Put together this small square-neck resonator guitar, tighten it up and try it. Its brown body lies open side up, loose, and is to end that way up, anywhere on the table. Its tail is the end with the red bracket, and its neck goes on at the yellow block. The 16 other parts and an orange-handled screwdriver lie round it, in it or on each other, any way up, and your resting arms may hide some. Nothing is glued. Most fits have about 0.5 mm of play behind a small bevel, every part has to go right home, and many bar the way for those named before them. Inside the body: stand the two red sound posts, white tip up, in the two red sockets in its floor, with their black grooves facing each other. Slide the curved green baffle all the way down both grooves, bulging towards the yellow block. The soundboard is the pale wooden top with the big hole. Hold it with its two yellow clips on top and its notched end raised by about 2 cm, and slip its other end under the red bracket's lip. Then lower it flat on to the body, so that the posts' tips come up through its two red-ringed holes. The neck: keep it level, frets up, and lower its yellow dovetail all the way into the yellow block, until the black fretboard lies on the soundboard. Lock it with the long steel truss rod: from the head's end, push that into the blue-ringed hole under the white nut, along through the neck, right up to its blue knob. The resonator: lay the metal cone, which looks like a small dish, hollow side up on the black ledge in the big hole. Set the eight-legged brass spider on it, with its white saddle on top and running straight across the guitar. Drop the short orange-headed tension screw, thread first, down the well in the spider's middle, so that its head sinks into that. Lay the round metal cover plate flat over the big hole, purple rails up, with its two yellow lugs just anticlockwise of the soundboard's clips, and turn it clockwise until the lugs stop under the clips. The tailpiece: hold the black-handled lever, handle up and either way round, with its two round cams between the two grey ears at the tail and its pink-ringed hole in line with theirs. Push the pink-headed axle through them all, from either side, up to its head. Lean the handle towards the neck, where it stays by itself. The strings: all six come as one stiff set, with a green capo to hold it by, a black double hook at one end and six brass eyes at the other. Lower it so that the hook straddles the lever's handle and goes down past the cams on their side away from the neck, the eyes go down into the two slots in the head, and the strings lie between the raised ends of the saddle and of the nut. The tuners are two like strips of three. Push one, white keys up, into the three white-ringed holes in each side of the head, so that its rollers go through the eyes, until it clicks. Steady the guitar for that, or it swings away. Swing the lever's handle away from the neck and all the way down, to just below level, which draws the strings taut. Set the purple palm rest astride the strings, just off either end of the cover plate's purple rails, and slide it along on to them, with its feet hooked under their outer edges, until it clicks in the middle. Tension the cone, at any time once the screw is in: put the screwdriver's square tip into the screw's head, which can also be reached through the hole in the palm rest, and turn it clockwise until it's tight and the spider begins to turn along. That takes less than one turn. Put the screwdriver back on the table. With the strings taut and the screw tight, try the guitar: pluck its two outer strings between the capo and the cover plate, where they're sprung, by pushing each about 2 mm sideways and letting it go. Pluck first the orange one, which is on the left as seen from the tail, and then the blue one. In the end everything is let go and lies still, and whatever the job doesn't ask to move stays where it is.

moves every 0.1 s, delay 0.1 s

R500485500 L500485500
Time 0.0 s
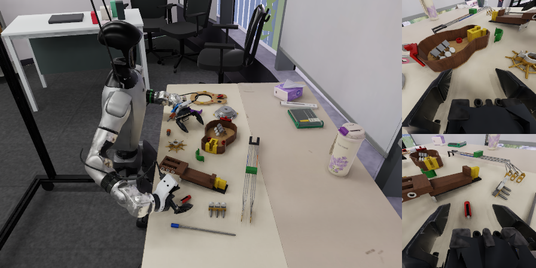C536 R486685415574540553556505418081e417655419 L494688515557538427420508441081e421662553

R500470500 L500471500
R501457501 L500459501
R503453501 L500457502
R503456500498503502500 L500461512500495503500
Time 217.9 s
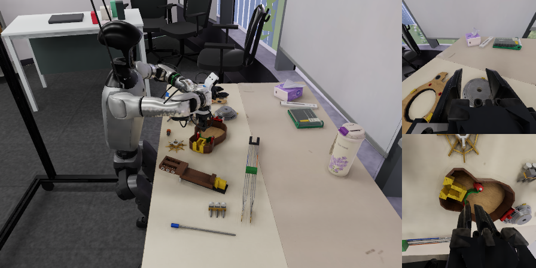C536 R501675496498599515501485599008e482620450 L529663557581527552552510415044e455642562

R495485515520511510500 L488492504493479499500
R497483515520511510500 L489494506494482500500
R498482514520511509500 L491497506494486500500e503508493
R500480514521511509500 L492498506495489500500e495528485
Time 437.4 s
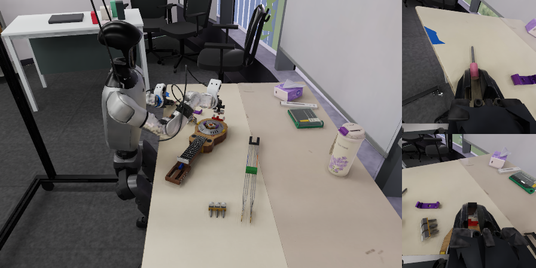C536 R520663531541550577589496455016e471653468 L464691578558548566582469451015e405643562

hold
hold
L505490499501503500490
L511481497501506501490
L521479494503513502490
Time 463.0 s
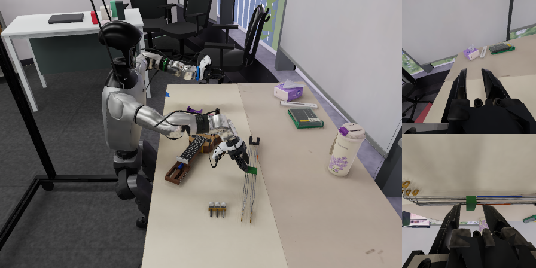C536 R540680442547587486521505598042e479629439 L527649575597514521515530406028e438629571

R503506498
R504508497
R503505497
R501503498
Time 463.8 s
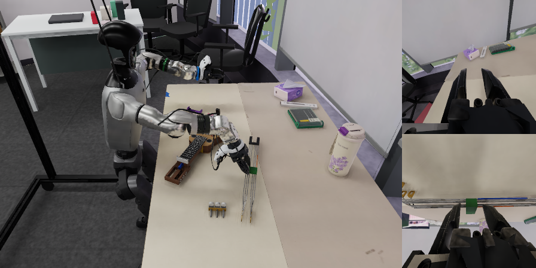C536 R542682442548587486521504598042e480629441 L527649575597514521515530406028e438629571

hold
hold
hold
hold
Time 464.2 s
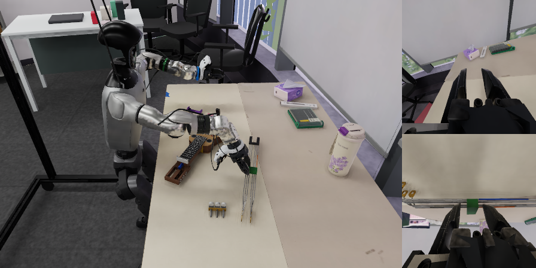C536 R541682442548587485521505598042e480629441 L527649575597514521515530406028e438629571

hold
R500500501499499500466
R500500501499499500466
R500500501500500500479
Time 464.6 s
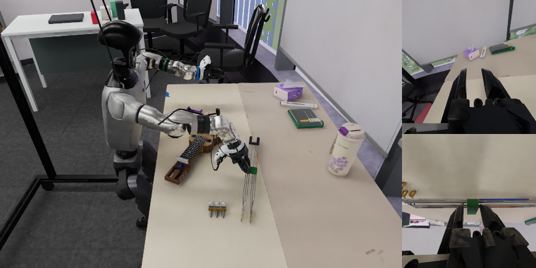C536 R541682442548587485520506598020e480629441 L527649575597514521515530406028e438629571

R500500500500500500489
R500500500500500500489
R500500500500500500489
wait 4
R499485503500503501490
R498470506500505503490
R495455516501508505490
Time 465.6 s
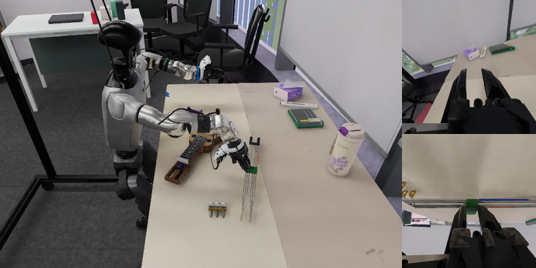C536 R541678442546587482522508597020e480627443 L527649575597514521515530406028e438629571

R493451523501511506490
R491450531502509505490
R491449534503507503490
R492449535503504500490
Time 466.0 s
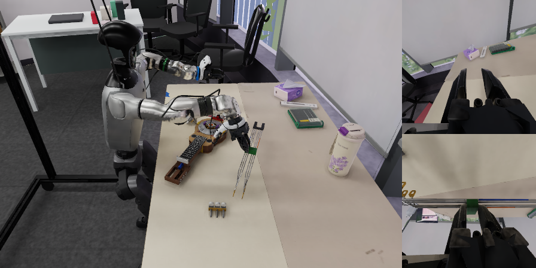C536 R540660451540588477533510594020e482619448 L527649575597514521515530406028e438629571

R493449539503502498490
R493450542503500496490
R493451544503499495490
R490455545504498494490
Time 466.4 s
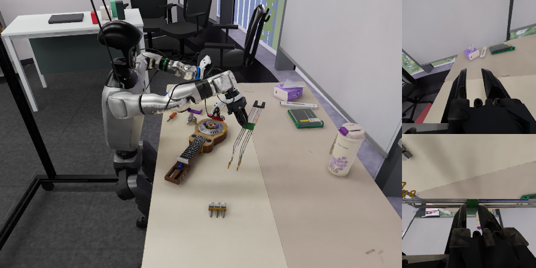C536 R538643464544587477534507594020e481612455 L527649575597514521515530406028e438629571

R488458547504498494490
R487470541505498496490
R487480536504498498490
R488490528503499499490
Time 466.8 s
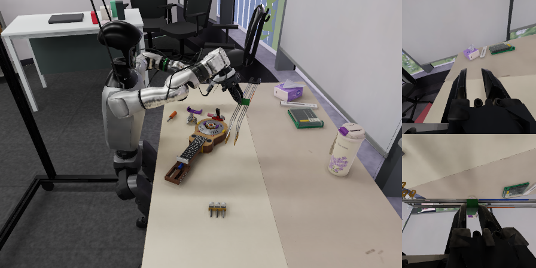C536 R534631479550585482532501595020e480606460 L527649575597514521515530406028e438629571

R488491528
R483497532503499500490
R479503534503500502490
R478507532504500503490
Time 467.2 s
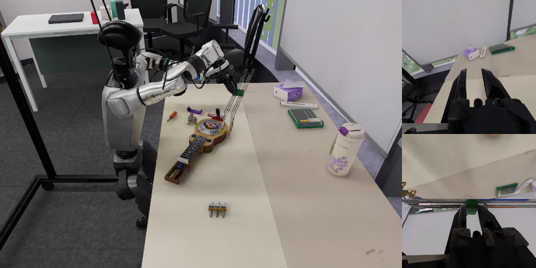C536 R529628489551584484531499595020e478603463 L527649575597514521515530406028e438629571

R476514527503501503490
R474520523503502504490
R473523520502503504490
R474528512502505504490
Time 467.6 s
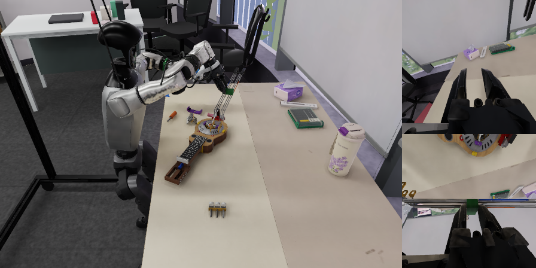C536 R520634498548586486532498595020e478602463 L527649575597514521515530406028e438629571

R473532506502505504490
R473533502501505504490e500499494
R475531496501505502490e499495494
R475532490500505502490
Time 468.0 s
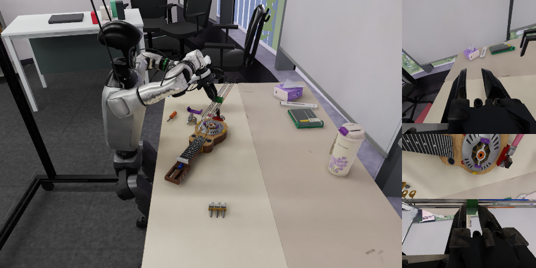C536 R511645500545588484536499593020e479604461 L527649575597514521515530406028e438629571

R476533486500506502490
R476530484501505501490
R477528480501505500490e499498492
R480524479501504498490e498495494
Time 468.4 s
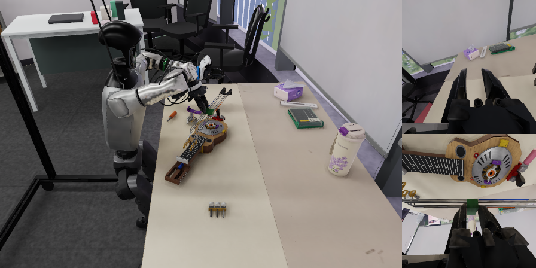C536 R503655494543588481541500591020e479603459 L527649575597514521515530406028e438629571

R484518485500503499490
R488514486
R490510487501502499490
R490509486
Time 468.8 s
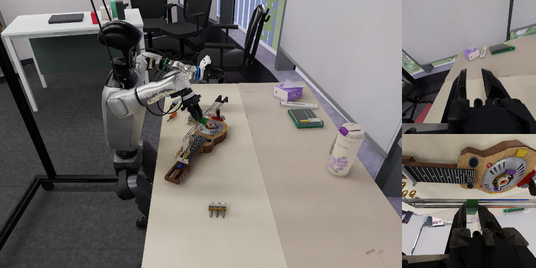C536 R497661488543588479543501590020e478602458 L527649575597514521515530406028e438629571

R492508489501501499490e498496499
R494506492e498496500
R494506492500502499490
R494506493
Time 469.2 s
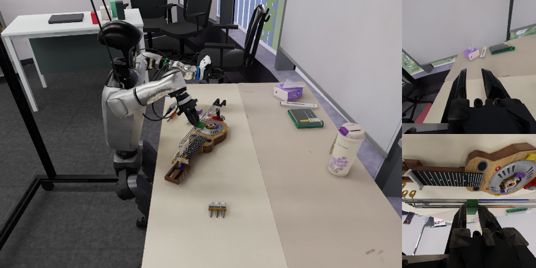C536 R494663485544587479543500590020e478601457 L527649575597514521515530406028e438629571

R495505494
R495506494
R495506494
R497504496
